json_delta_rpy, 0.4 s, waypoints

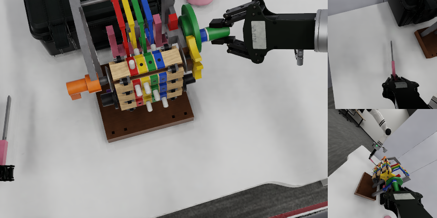R 403 -100 247, 44 82 -37, 64 -1 77, 20. L 337 306 52, 16 -6 -98, -26 -97 2, 10. Camera 110 69 822, 32 -9 -94, -27 -96 0

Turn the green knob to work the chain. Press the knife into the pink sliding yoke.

{"right": {"position": {"x": 0.9, "y": -0.3, "z": 0.9}, "rotation": {"roll": -0.2, "pitch": 0.2, "yaw": 0.1}, "grip": 0.12}, "left": {"position": {"x": 22.9, "y": -16.9, "z": 59.6}, "rotation": {"roll": 0.8, "pitch": -0.5, "yaw": -19.0}, "grip": 0.00}}
